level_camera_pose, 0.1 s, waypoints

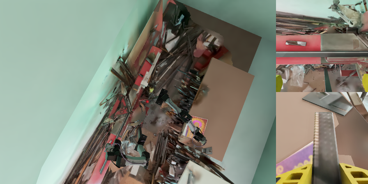R 765 1506 -451, 54 61 -59, -74 0 -67, 28. L -239 1183 -410, -41 89 19, 41 0 91, 94. Camera 1578, 0 100 9, 100 0 0
R691877137554561441426500433028 L440796147459589519541500591094

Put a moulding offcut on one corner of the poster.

R697877138557556439427500432000
